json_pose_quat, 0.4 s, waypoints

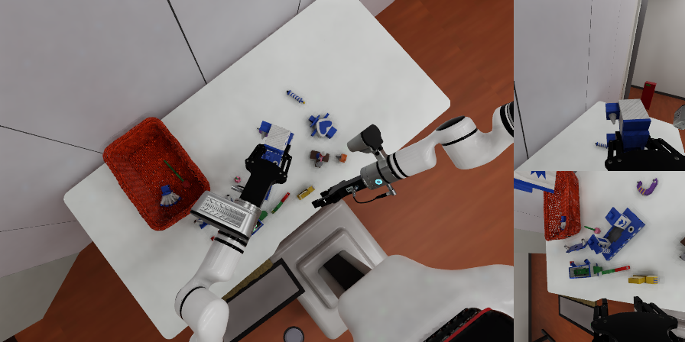R 267 -52 136, 10 67 -73, -2 -74 -68, 47. L 433 -12 301, 43 -86 -27, -87 -48 14, 36. Camera 381 80 825, 8 -6 -100, -61 -79 0
{"right": {"position": [0.267, -0.052, 0.136], "rotation": [0.362, -0.931, 0.026, -0.043], "gripper": 0.047}, "left": {"position": [0.433, -0.012, 0.301], "rotation": [0.355, 0.708, -0.369, 0.487], "gripper": 0.036}}

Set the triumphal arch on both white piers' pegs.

{"right": {"position": [0.264, -0.023, 0.096], "rotation": [0.360, -0.932, 0.024, -0.038]}, "left": {"position": [0.433, -0.009, 0.294], "rotation": [0.369, 0.741, -0.324, 0.458], "gripper": 0.000}}
